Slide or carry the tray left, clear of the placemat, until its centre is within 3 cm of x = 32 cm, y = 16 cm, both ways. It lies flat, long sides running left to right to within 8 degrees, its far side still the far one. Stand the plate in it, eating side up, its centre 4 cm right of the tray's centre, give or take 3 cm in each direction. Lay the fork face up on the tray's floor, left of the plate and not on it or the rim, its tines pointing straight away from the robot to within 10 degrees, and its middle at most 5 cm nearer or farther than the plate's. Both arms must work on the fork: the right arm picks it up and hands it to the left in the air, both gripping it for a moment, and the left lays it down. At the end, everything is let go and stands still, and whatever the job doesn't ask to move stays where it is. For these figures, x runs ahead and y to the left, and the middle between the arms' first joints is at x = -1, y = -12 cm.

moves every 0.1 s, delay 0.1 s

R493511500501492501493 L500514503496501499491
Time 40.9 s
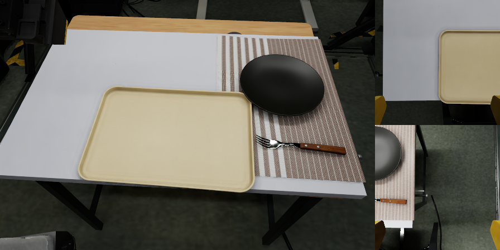C555 R615560316502587550600501493094 L441561328504588547600500492094

R486521501503484502493 L499528506493501498491
R475534501506470503489 L499548510487502496488
R467540500509460504492 L500559512484503495491
R462546500510453505489 L500565512482503494487
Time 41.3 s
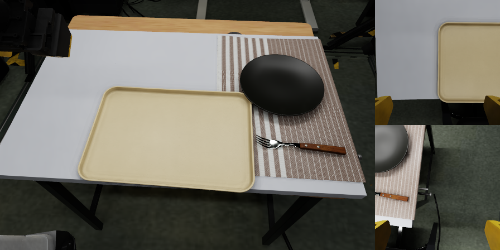C555 R612570317493586550600504509082 L441572330505592538600498492080

R459548502511449506492 L500565510483503493491
R458548502512447507489 L501563508483503493488
R458548502513446507492 L502562507484503494491
R459548503513447507489 L503561507484503494487
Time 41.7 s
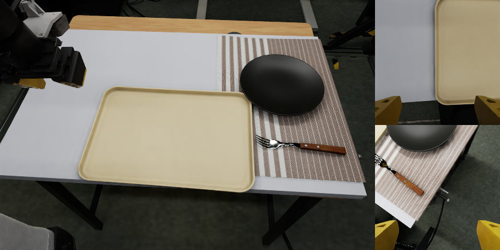C555 R601589316464583543584508553068 L440595334511598518599491491063

R460548503514447507492 L504562505484503494491
R461547502515447508489 L504552503488503495488
R462547502516447508492 L505542501492502496491
R469540503515459507488 L504527501497502497487
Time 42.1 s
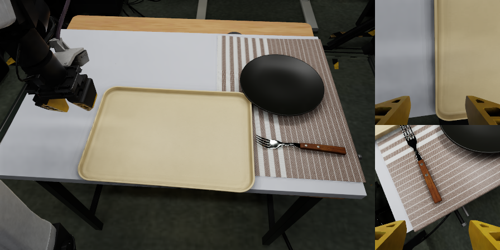C555 R591609317441577522547511588053 L440614336515599501599486491046

R475532503514471506492 L504520501500501498491
R483520503511483505489 L504512500
R487514502507491504492 L504507499
R490506502505495503500 L504503500
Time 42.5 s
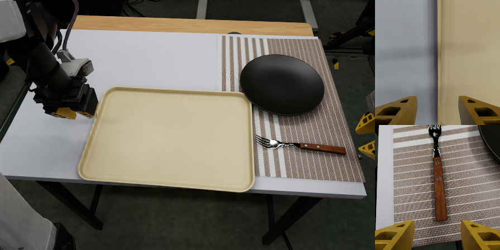C555 R585621317433574512520503598039 L440620336515599500599485491036

R492501501503497503500 L503502500
R493499501502498504500 L503502500
R494498501502498504500 L503502500
R494498501502498504500 L503502500
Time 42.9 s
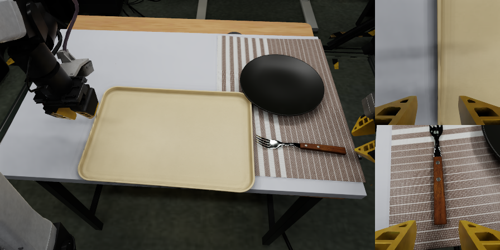C555 R584622318433574512518501598037 L440620336515599500599485491036

R494498501502498503500 L503502500
R495498501501498503500 L503502500
R495498501501498503500 L503502500
R495498501501498503500 L502502500
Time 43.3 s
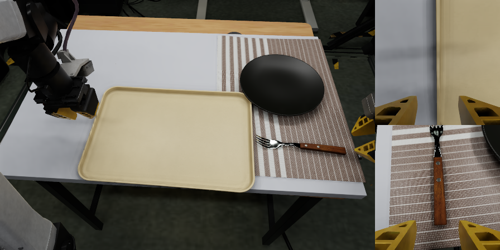C555 R584622317433573512518501598037 L440621336515599500598485491036

R495498501502498503500 L502502500
R495498502502499503500
R495498501501499503500
R495498501501499503500
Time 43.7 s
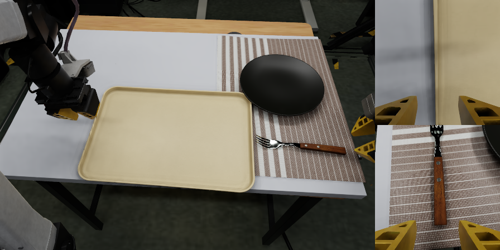C555 R584622317433573512518501598037 L441621336516599500598484491036

R495498501501499503500
R488504502501498504500 L503509501
R481511504501498505500 L506518501
R477518503500497506500 L507525499
R477521501498498506500 L508526498
R483518500499498506500 L506520499498500500500
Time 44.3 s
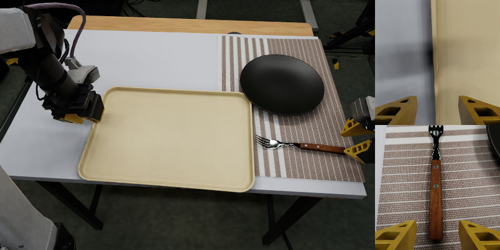C555 R580627319432573512514497599037 L442627337516599501598484489036

R487514498499498506500 L504516499
R491509498499499506500 L503510500
R492506499499499505500 L502508499
R493502500500499504500 L502504499
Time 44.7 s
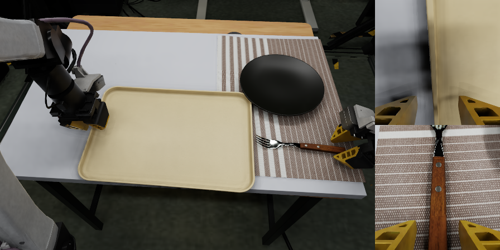C555 R578633319431571511513498599037 L443633337516599500598484488036

R493499500500499504500 L502502499
R493498500500499504464 L502500500499499500464
R494498500500499504464 L502500500499499500464
R494498500500499504486 L502500500499499500488
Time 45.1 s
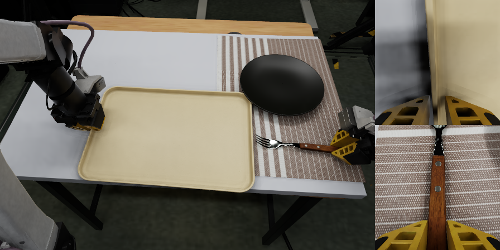C555 R578633319431571510513498599015 L443634337517599499598483488011

R494498500500499504486 L500500500500499501491
R494498500500499504486 L500500500499499501491
R494498500500499504490 L500500500499499501490
R495485505502500503490 L487494505500499502491
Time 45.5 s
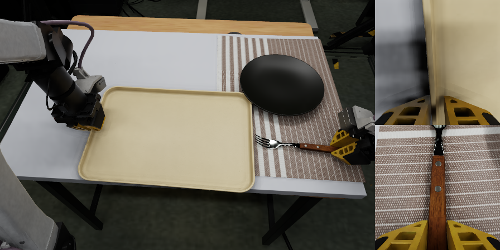C555 R577633319430570510513499599015 L443634337518598499598483488010

R496471511505501502490 L475488510501499503491
R492458511506501501490 L457488514502498503491
R487446512507501500490 L441488516503498505491
R478448508506505501490 L432491516502498505491
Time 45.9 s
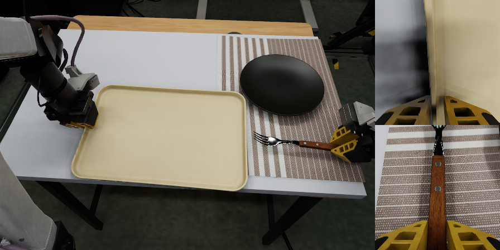C555 R575628319429569510512499599015 L438632338519598499598481490010

R472455505504510502490 L430493516502499506491
R466463501501514503490 L440494514502500507491
R464472496497517504490 L449494511502500508491
R464481495494519504490 L462493509501501508491
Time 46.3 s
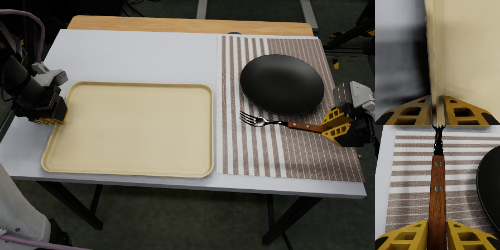C555 R564614320427566519516490598015 L420633341520598499598480494009

R465485496493521503490 L467493508501501508491
R465488498492522503490 L474493506501501507491
R465490500493523503490 L478493504501500507491
R466494503494524502490 L483493502501500507527
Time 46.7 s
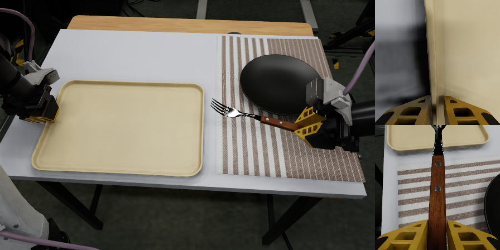C555 R550610318426563525525491596015 L416633342520598499598480493009

R467497504494524502490 L487493500500500507527
R467497508496525502490 L488485504502500507519
R466497512497525502490 L490477509505499507500
R465500513497525502490 L488467509506499506500
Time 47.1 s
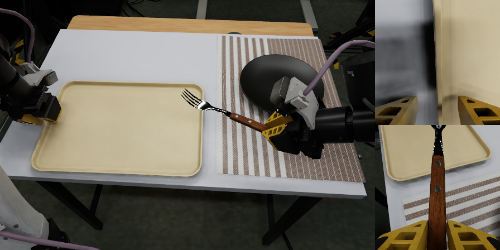C555 R533608316428560534540495592015 L414633342517598498598483493035

R464497517498526502490 L484458508506499506500
R462490520501526504490 L497446507506498506500
R462488523503526505490 L510441506506496506500
R464491522503526505490 L532436503505488507500
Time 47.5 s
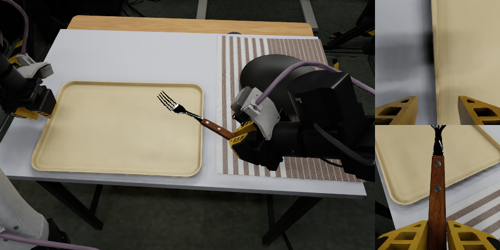C555 R518612315434562541553500585015 L414625341517599497598483493035

R464493521503526504490 L550433504504481507500
R467492521504526505490 L563436501503475507500
R469490521505525506490 L565442500503470507500
R478489521505523505490 L567450497502467506500
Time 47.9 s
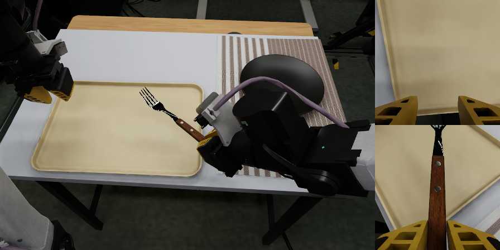C555 R505616316441563551566500575015 L433609340513599498599487503035

R485489520505520504490 L569455496502466506500
R493486518505515504490 L571463495501465506500
R498484516505512504490 L573469494500464505500
R500484514505509503490 L573477493499463505500
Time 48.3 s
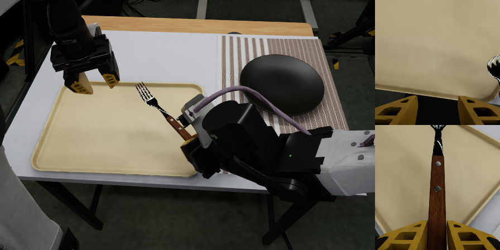C555 R499617318447562558574500568015 L456600338510599497597491523035

R499483513505507503490 L574483494498463505500
R498483512504506503490 L561496496497468505500
R498483512504506503490 L549506497498472504500
R498483512504506503490 L528510499499479503500
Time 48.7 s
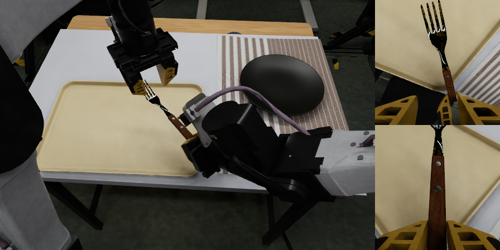C555 R500617318448561559576500566015 L483595334508600495588495546035

R498484511504506503490 L517511501501485502500
R499485511504506503490 L506507502501490502500
R499485511504506503490 L500504499499494503500
R499485511504506502490 L499501500500496502500
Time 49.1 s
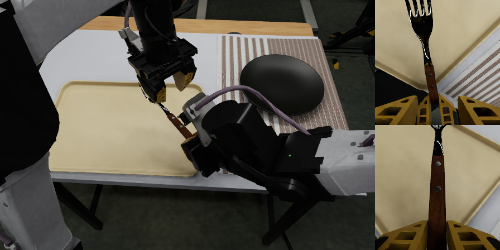C555 R500617318448561560576501565015 L491600333508600494580497559035

R499485511505505502490 L499500500500497502500
R499485511505505502490 L499499500500497502500
R499485511505505502490 L499499500501498502500
R499485511505505502490
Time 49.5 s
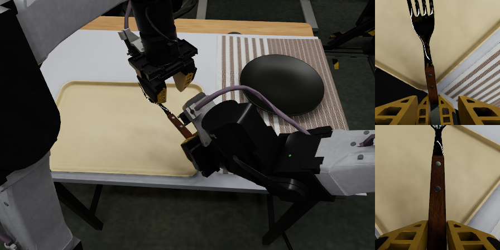C555 R500617318448561560576501565015 L491600333507600494580498560035

R499485511505505502490
R499485511504505502490
R499485511505505502490
R499486510504505502490 L498499500
R499488509503504502490 L498499500
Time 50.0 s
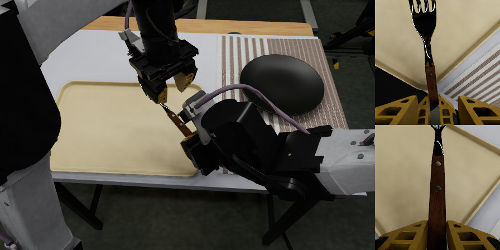C555 R500616319448560561577501564015 L491600333507600494579498561035

R499488508503504502490 L498499500
R499489508503504502490 L498499500
R499489508503504502490 L498499500
R499489508503504502490 L498499500
R499489508503504502490 L498499500
